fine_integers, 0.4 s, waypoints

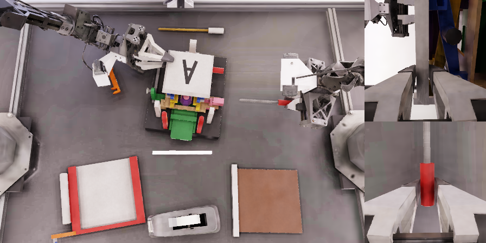R 108 -262 73, 4 32 -95, 100 -10 1, 13. L 211 32 90, -38 -93 0, -2 1 -100, 12. Camera -161 14 798, 30 -2 -96, -1 -100 1
10805,-26178,7252,-21504,-19550,-3647,1285,21071,3247,8956,-3676,-20090,19897,1182

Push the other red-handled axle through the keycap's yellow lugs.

15699,-24126,8821,-21824,-19239,-3702,0,20655,3329,8919,-3734,-20001,19823,0
